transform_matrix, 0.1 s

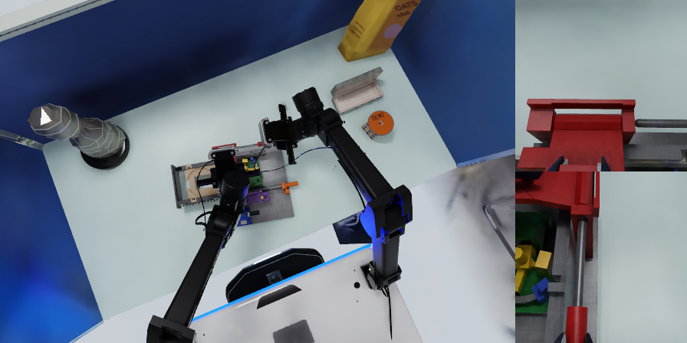R 481 -142 91, 16 71 -69, 97 -22 0, 11. L 469 -15 107, 76 -17 -62, -21 -98 1, 20. Camera 284 -35 968, 14 -6 -99, -37 -93 0
right matrix: 0.153 0.975 0.163 0.481 0.670 -0.224 0.707 -0.142 0.726 0.001 -0.688 0.091; gripper: 0.011
left matrix: 0.612 -0.211 0.763 0.469 -0.127 -0.978 -0.168 -0.015 0.781 0.006 -0.625 0.107; gripper: 0.020

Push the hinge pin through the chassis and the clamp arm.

right matrix: 0.119 0.976 0.183 0.482 0.670 -0.215 0.710 -0.137 0.733 0.039 -0.679 0.091; gripper: 0.000
left matrix: 0.611 -0.210 0.764 0.469 -0.127 -0.978 -0.168 -0.015 0.782 0.006 -0.624 0.107; gripper: 0.000
